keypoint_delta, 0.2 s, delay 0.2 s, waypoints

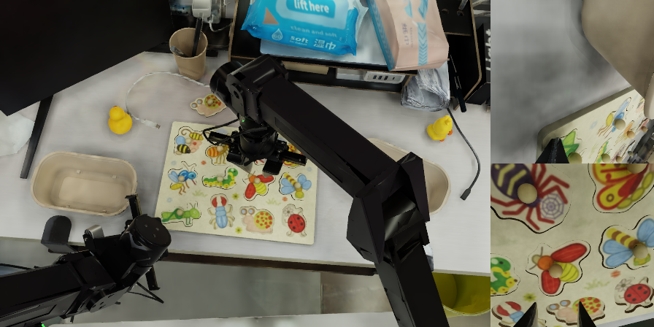R 37 787 331, 5 99 -13, 95 -9 -31, 24. L -143 831 242, 16 76 63, -15 -61 78, 0. Camera 850, 2 91 40, 100 -2 0

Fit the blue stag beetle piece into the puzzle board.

R527500509500498556512502568 L500500500500500500500500500
